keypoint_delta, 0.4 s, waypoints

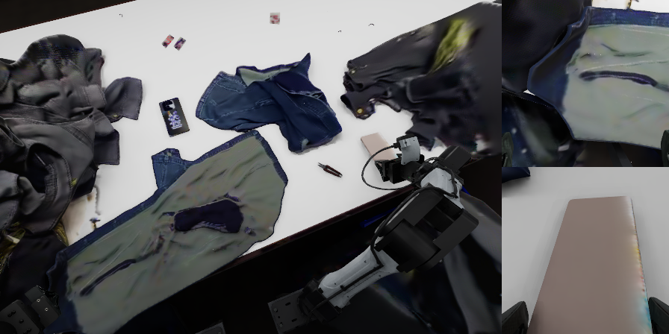R 439 764 387, -19 68 71, 96 -4 29, 74. L -421 576 -38, -26 91 32, 76 -1 65, 98. Camera 826, 0 90 43, 100 0 0

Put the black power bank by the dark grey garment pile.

R505536499522489511445499491 L500500500
